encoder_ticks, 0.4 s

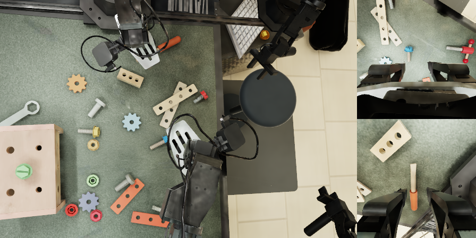R joints 10 -21 53 11 64 67, -75 -295 78, -18 -12 -98, 50 -87 2, 31. L joints -19 23 -22 -1 83 44, -152 -3 181, -9 -11 -99, -49 87 -5, 39. Camera -2 0 860, -21 -12 -97, -98 2 21
2165,1813,2650,2169,2781,2814,31,1830,2315,1795,2034,2991,2548,39

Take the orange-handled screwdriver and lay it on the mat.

2102,1802,2600,2157,2837,2770,32,1830,2315,1795,2034,2991,2548,40
